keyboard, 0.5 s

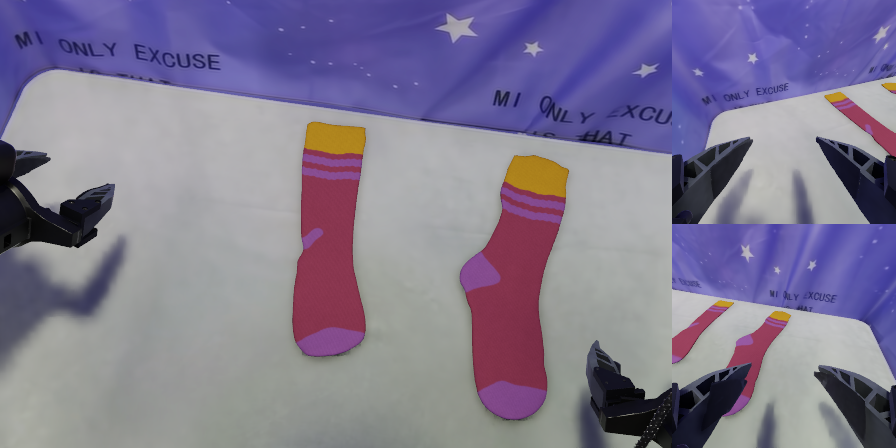R 290 679 222, -7 58 81, 100 -1 9, 79. L -277 668 412, 35 58 74, 90 2 -44, 79. Camera 798, 0 88 47, 100 0 0

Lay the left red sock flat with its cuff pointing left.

R> a67 f14 w40 i2 L> x1
